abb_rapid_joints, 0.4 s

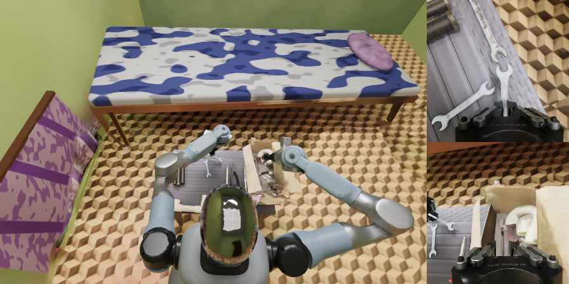R joints -121 -19 94 119 147 -34 51, 498 -233 260, 49 18 -85, 6 -98 -17, 21. L joints 161 84 -123 -49 -157 -23 -82, 634 53 51, 15 18 -97, 91 -41 6, 8. Camera -116 40 1278, 57 0 -82, 2 -100 1
T_ROB_R: MoveAbsJ [-120.5,-18.5,94.5,118.9,147.4,-33.6,51.2], vmax, fine, tool0;
T_ROB_R: g_MoveTo 20.7;
T_ROB_L: MoveAbsJ [161.4,84.0,-122.6,-49.5,-157.4,-22.6,-82.3], vmax, fine, tool0;
T_ROB_L: g_MoveTo 7.7;

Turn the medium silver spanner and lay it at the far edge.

T_ROB_R: g_MoveTo 21.1;
T_ROB_L: MoveAbsJ [164.6,87.3,-125.9,-44.1,-156.0,-41.3,-75.3], vmax, fine, tool0;
T_ROB_L: g_MoveTo 0.0;
